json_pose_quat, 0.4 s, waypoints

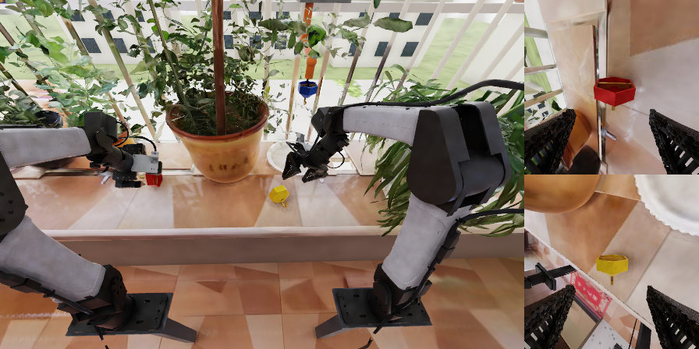R 337 -138 115, -1 52 -85, 29 -81 -50, 92. L 387 380 105, 51 2 -86, -86 -2 -51, 94. Camera -89 -15 568, 70 -2 -72, -2 -100 1
{"right": {"position": [0.337, -0.138, 0.115], "rotation": [0.270, -0.952, -0.144, -0.033], "gripper": 0.092}, "left": {"position": [0.387, 0.380, 0.105], "rotation": [0.190, -0.692, 0.672, -0.184], "gripper": 0.094}}

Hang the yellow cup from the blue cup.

{"right": {"position": [0.345, -0.131, 0.107], "rotation": [0.261, -0.952, -0.159, -0.005]}, "left": {"position": [0.388, 0.380, 0.105], "rotation": [0.191, -0.691, 0.672, -0.185]}}
